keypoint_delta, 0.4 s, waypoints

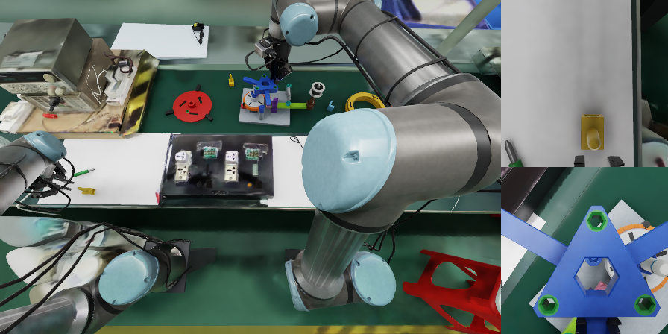R 92 537 580, 0 100 0, -59 0 80, 16. L -668 658 197, 0 100 0, -3 0 -100, 20. Camera 753, 0 93 38, 100 0 0

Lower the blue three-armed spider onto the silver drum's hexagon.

R466497546486501511513501489 L500500500500499495500500504
